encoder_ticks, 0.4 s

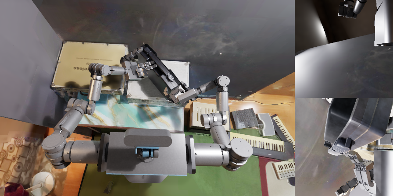R joints 154 -92 85 52 79 -113 17, 463 -197 418, 89 43 -13, 36 -86 -36, 73, tips -101 -11 161, -151 -118 143, -122 -132 145, -51 -80 44, -35 -101 42. L joints -146 -98 -83 56 -33 -80 62, 583 14 584, 23 -76 61, -30 -65 -70, 164, tips -105 7 160, -204 186 110, -178 207 116, -47 84 41, -28 103 41. Camera -13 3 1482, 34 0 -94, 2 -100 1
3795,998,3014,2637,2944,760,2242,73,-101,-11,161,-151,-118,143,-122,-132,145,-51,-80,44,-35,-101,42,392,937,1109,2689,1674,1141,2750,164,-105,7,160,-204,186,110,-178,207,116,-47,84,41,-28,103,41

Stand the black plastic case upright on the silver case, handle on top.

3780,1000,3014,2654,2941,762,2235,59,-101,-11,161,-151,-118,143,-122,-132,146,-51,-80,43,-35,-101,41,423,954,1126,2756,1667,1117,2732,162,-105,8,160,-203,185,113,-178,207,116,-47,84,41,-28,104,41
